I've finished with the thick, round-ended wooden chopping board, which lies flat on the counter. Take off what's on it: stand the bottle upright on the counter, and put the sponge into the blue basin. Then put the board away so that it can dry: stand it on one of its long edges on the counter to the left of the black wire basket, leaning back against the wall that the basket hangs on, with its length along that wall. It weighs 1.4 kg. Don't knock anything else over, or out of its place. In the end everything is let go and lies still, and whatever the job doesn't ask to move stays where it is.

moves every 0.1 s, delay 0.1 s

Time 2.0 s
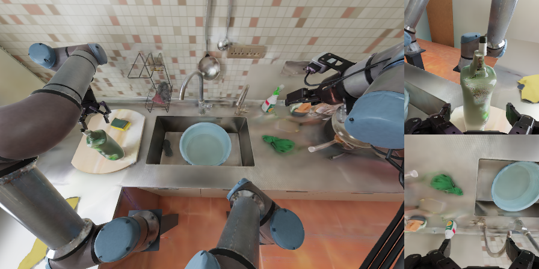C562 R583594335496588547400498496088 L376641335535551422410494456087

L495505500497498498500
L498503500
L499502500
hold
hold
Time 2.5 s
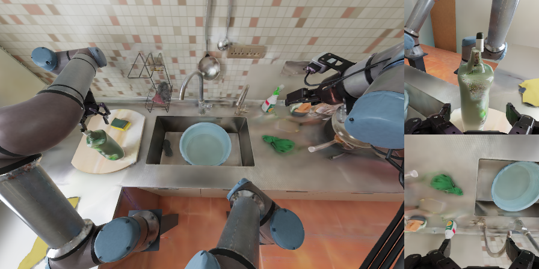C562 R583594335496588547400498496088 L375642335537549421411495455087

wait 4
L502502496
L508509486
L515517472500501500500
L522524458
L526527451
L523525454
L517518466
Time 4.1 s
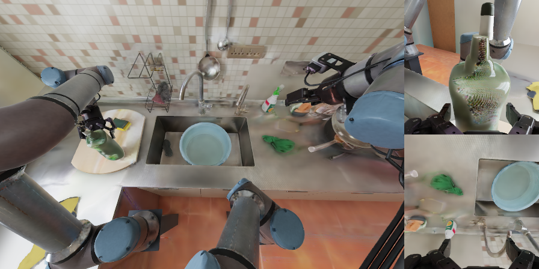C562 R583594335496588547400498496088 L383651320537548421411495455087

hold
hold
hold
hold
hold
L500499501500501500460
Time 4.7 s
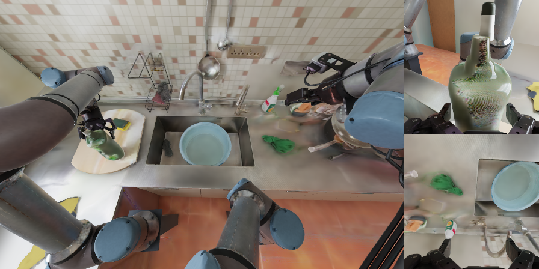C562 R583594335496588547400498496088 L383651319537548421411495455087

L500499501500501500460
L500500501500501500460
hold
L500501500500500500460
L500501500499500500460
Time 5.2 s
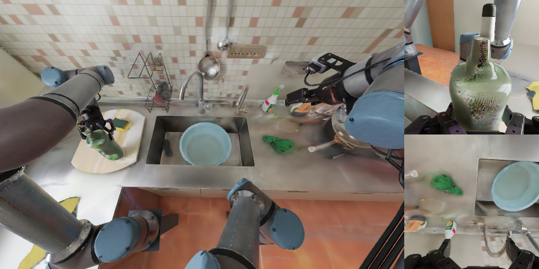C562 R583594335496588547400498496088 L383651319536549420410495456072

L500501500499500500460
hold
hold
hold
hold
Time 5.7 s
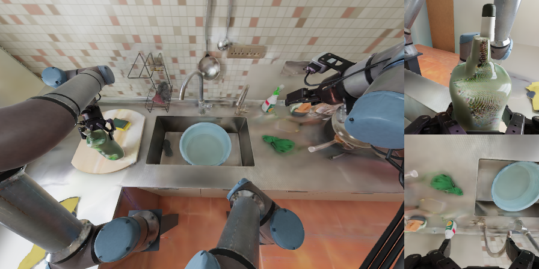C562 R583594335496588547400498496088 L383651320536548420410495456072

L500495500
L500489500
L500487500
L500482499
L500478499
L500480499
L500479500
L500478500
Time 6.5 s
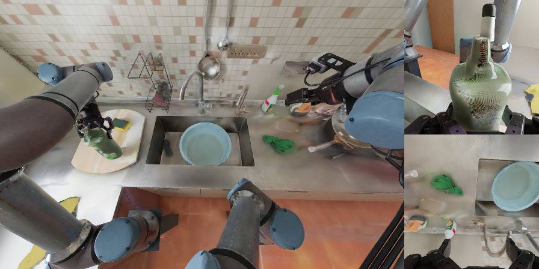C562 R583594335496588547400498496088 L383646320536548420410494456072

L500480500
L500485499
L500489499
L500493499
L500495499
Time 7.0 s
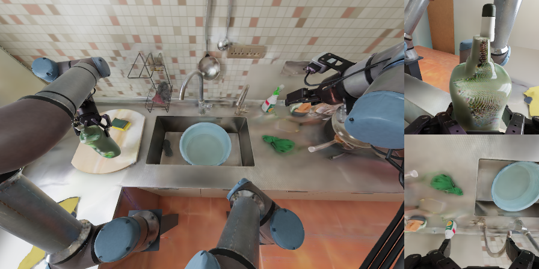C562 R583594335496588547400498496088 L383642320536548420410494456072

L500496499
L500497499
L500498500
hold
hold
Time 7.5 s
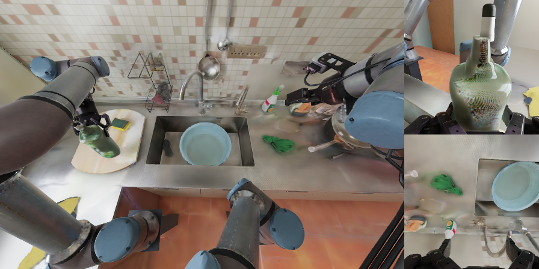C562 R583594335496588547400498496088 L383641320536548420410494456072

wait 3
L490501498501501500490
L463505494502504500490
L422509487503509499490
L377514475504515499490
L391513477503513499490
L363514464502516498490
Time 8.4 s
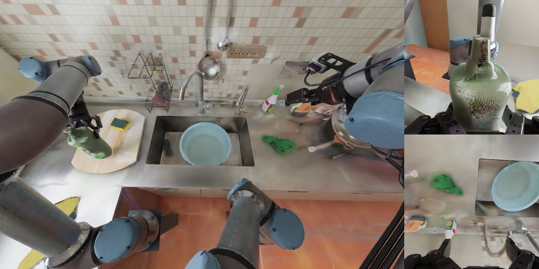C562 R583594335496588547400498496088 L368642317531550419408496462072

L396510471501512498490
L371511457500515498490
L401508465499512498490
L378508451498515498490
L368507440497516497490
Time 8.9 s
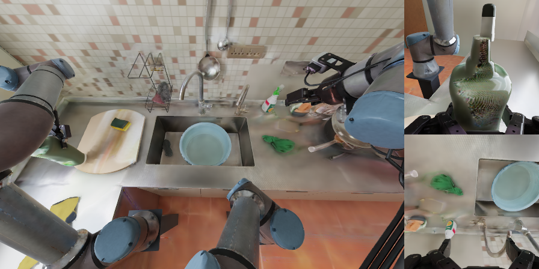C562 R583594335496588547400498496088 L329645306519551416403498476072

L393505449497513498490
L397504446496512497490
L420503455496510498490
L444502468497507498490
L464502479498505499490
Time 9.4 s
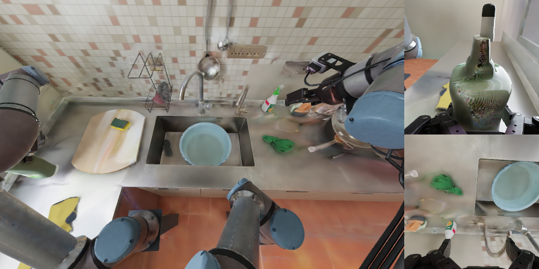C562 R583594335496588547400498496088 L299646290509548413401499489072

L481502489499503499490
L490502495
L495502498
L497502499
L499502500
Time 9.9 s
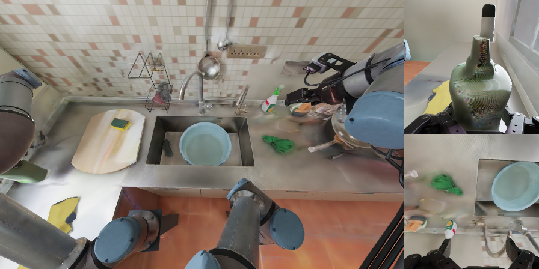C562 R583594335496588547400498496088 L294646288508547412400500491072

L500502500
hold
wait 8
L499505500
L499511500
L499514500
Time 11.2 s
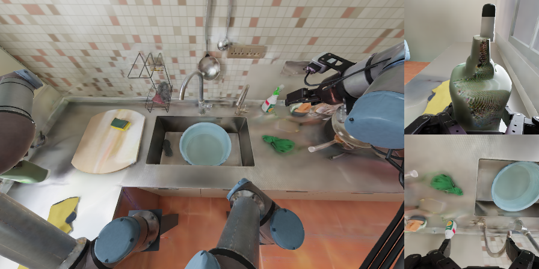C562 R583594335496588547400498496088 L294647288508547412400500491072

L499518500
L500521500
L500519500
L500520500
L500520500
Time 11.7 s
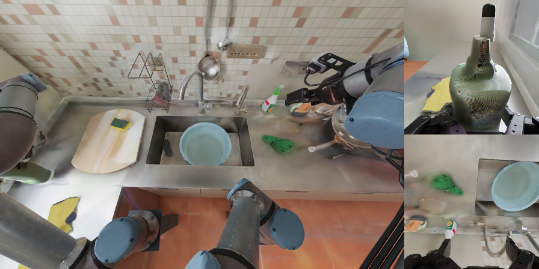C562 R583594335496588547400498496088 L294652288508547412400500491072

L500519500
L499517500
L499515500
L499512500
L499509500500500500515
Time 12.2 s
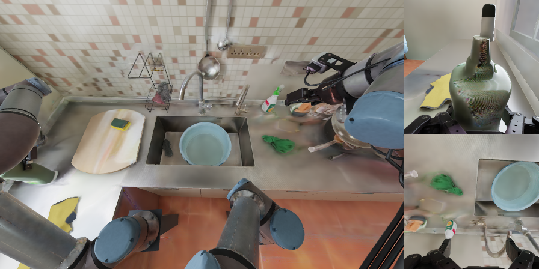C562 R583594335496588547400498496088 L294657288508547412400500491072

L500506499500500500515
L500504499500500500515
L500503499499500500515
L500502499500499500511
hold
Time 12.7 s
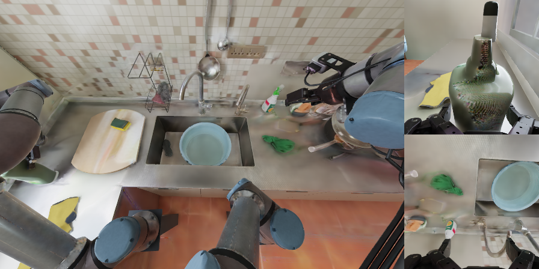C562 R583594335496588547400498496088 L294658288507547412400500491087

hold
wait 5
L499497506
L499494511
L499492513
L499490517
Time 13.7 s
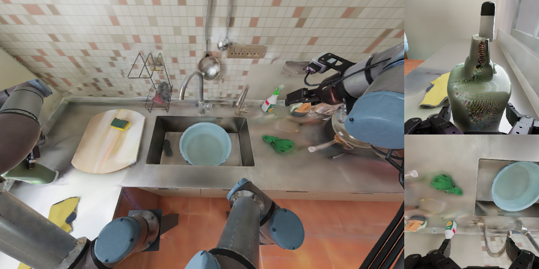C562 R583594335496588547400498496088 L294658289508547412400500491087

L499489519
L499489518
L499489519
L499489520
L499489518
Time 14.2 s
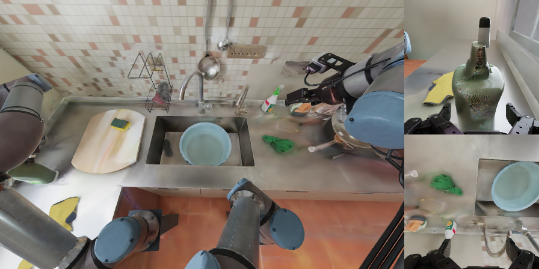C562 R583594335496588547400498496088 L293655294508547412400500491087

L499489519
L499488520
L499489518
L499489519
L499489520
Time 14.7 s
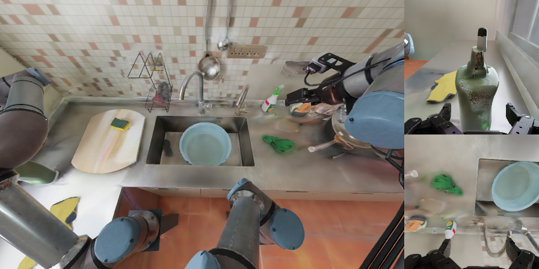C562 R583594335496588547400498496088 L293651299508547412400500491087

L499489519
L499492514
L500495509
L500497505
L500499503
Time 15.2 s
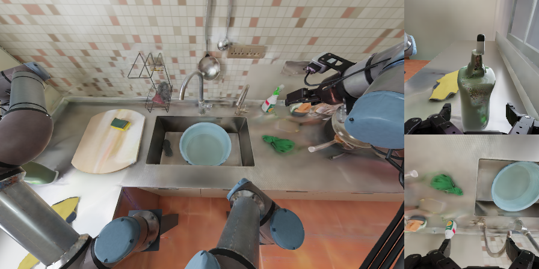C562 R583594335496588547400498496088 L292649303508547412400500491087

L500499502
hold
hold
hold
hold
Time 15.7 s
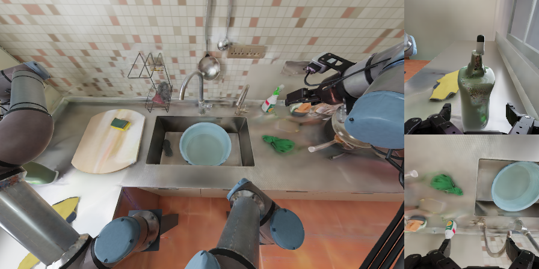C562 R583594335496588547400498496088 L292649304508547412400500491087

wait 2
L502502502
L506504507502499504500
L512509516505497509500
L520514527508494515500
L528517538513490522500
L537522549517487527500
L546526559520484530500
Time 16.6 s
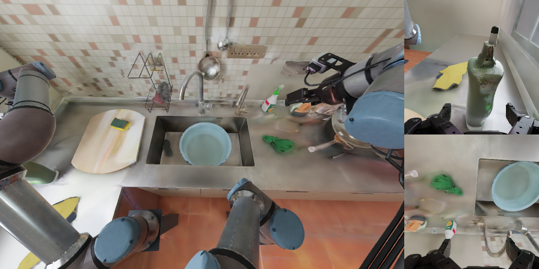C562 R583594335496588547400498496088 L298653311506554416402487485087

L555529567524480533500
L563531573527477534500
L570531577530474533500
L576530579533472531500
L581527578535470529500
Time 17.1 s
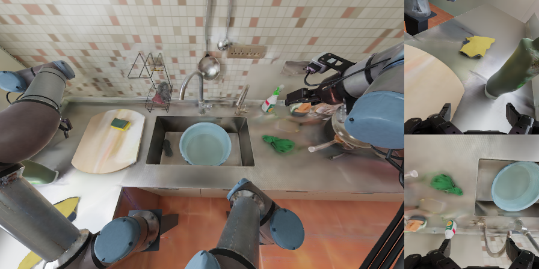C562 R583594335496588547400498496088 L313661330501573432415465461087

L586523576536469525500
L589519572536468521500
L591514567536468516500
L590510560535469511500
L587506553533471507500
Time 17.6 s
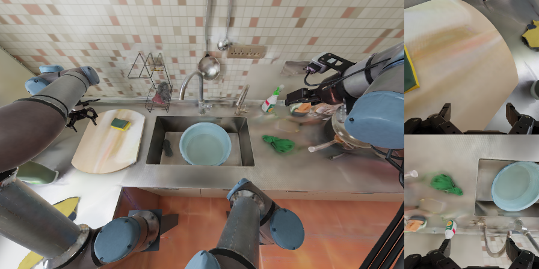C562 R583594335496588547400498496088 L341669355496594465446469422087

L582502545530473504500
L575499536527476501500
L565497528523480499500
L553496521518484498500
L539496514513489498500
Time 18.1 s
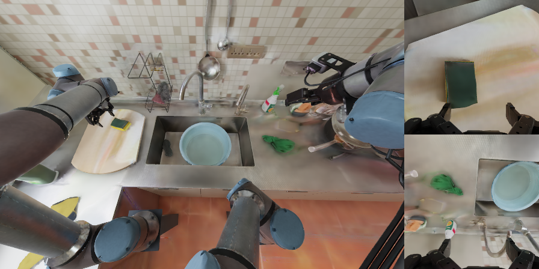C562 R583594335496588547400498496088 L362670366498600491468490406087

L525496508508493498500
L515497504505496499500
L508497502503498500500
L504498501
L502498500
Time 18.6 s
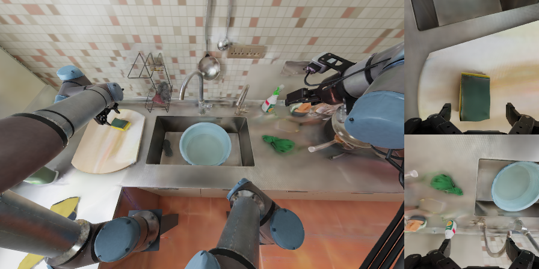C562 R583594335496588547400498496088 L370670369500600499475499403087

hold
hold
hold
hold
hold
